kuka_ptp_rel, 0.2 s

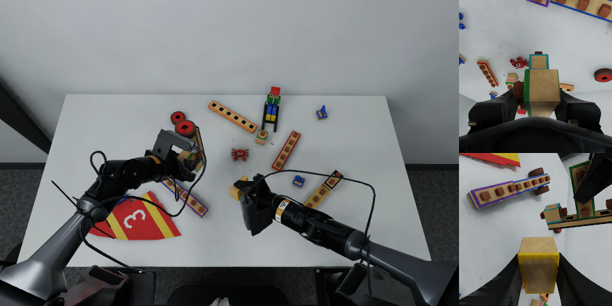R joints 48 74 -28 -20 -14 -56, 227 -22 161, 52 70 -49, 54 17 82, 31. L joints -20 73 -50 -27 35 25, 299 124 182, 46 -42 -78, 51 85 -15, 43. Camera -4 14 884, 42 -1 -91, 1 -100 1

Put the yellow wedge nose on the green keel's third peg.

R: PTP_REL {A1 -0.26, A2 0.17, A3 0.05, A4 -1.23, A5 -0.33, A6 0.93}
R: GRIP(16.2)
L: PTP_REL {A1 -0.52, A2 1.48, A3 -0.02, A4 -4.53, A5 2.94, A6 1.65}
L: GRIP(28.4)
